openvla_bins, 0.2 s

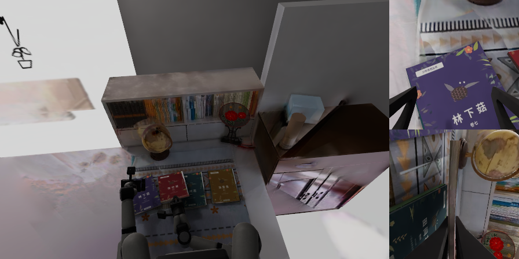R -109 388 1157, -25 -43 87, -10 -88 -46, 7. L -349 323 1230, 4 5 100, 100 -4 -3, 90. Camera 1204, -3 -70 -71

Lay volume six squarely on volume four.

147 126 131 127 133 133 0 128 128 128 128 128 128 253
